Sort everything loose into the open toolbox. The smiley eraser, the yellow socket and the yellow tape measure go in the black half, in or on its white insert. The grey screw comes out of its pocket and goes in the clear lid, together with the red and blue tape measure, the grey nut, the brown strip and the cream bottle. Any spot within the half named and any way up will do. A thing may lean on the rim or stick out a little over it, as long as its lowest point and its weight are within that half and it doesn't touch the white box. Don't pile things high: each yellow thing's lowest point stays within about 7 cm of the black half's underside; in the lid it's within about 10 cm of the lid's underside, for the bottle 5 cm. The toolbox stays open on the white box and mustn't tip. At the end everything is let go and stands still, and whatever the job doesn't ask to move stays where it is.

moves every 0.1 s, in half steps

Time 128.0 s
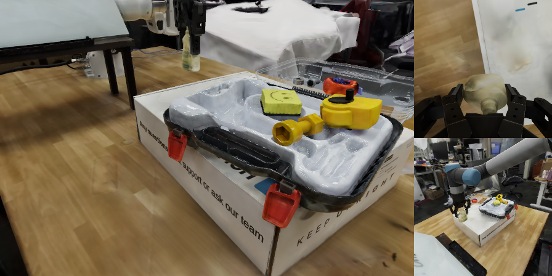C530 R486536412499600499542500409057

R602372459502506498490
R596376462502506498490
R590384462
R569408471
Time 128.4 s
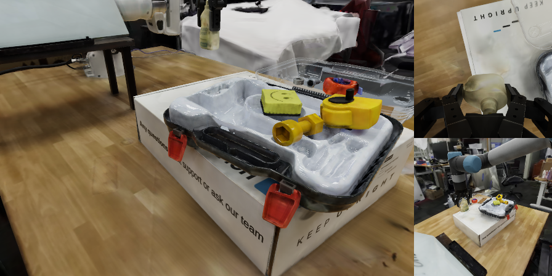C530 R497523408499600499540500408057

R552428477
R534450484
R523464489
R515474492
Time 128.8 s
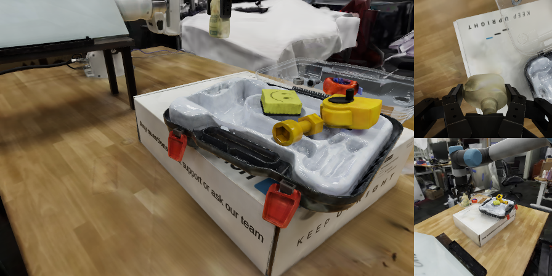C530 R502517405499600499539500408057

R509478495
R507482495
R508484497
R506484497
